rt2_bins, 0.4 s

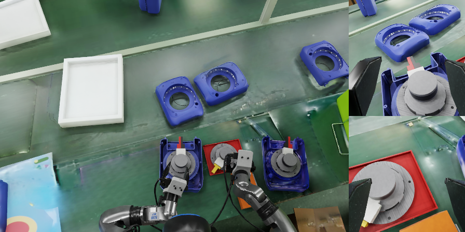R 334 -230 128, 79 -18 -59, -21 -98 2, 67. L 295 9 188, 95 -28 -16, -31 -92 -24, 60. Camera 47 34 1167, 42 -2 -91, -6 -100 0

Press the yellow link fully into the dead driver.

0 128 126 130 128 127 127 43 128 128 128 128 128 128 67
